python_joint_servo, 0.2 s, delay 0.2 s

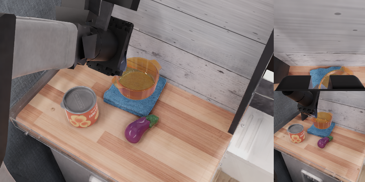R joints 20 91 47 -2 18 10, 369 87 64, 72 -7 -69, 0 -100 10, 4. Camera 10 -169 600, 49 30 -81, 52 -85 0
arm.servo_j([0.353, 1.594, 0.821, -0.034, 0.317, 0.181])
arm.gripper.move(0.004)

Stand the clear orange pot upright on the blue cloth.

arm.servo_j([0.376, 1.634, 0.792, 0.073, 0.342, 0.188])
arm.gripper.move(0.000)
